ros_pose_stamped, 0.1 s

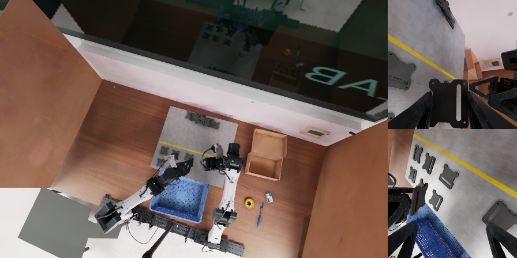R 402 -92 226, -6 67 -74, 44 -65 -62, 78. L 372 2 216, 78 -49 -40, 13 -50 85, 39. Camera 228 -86 1475, 25 10 -96, 31 -95 -1
right_pose: {position: {x: 0.4022, y: -0.0919, z: 0.2258}, orientation: {x: -0.907, y: -0.220, z: -0.051, w: 0.355}}
right_gripper: {position: 0.0778}
left_pose: {position: {x: 0.3716, y: 0.0025, z: 0.2161}, orientation: {x: 0.794, y: 0.265, z: 0.347, w: 0.422}}
left_gripper: {position: 0.0387}

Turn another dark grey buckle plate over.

right_pose: {position: {x: 0.3981, y: -0.0629, z: 0.2291}, orientation: {x: -0.913, y: 0.042, z: 0.077, w: 0.399}}
right_gripper: {position: 0.0780}
left_pose: {position: {x: 0.3684, y: 0.0166, z: 0.2286}, orientation: {x: 0.698, y: 0.286, z: 0.293, w: 0.588}}
left_gripper: {position: 0.0000}
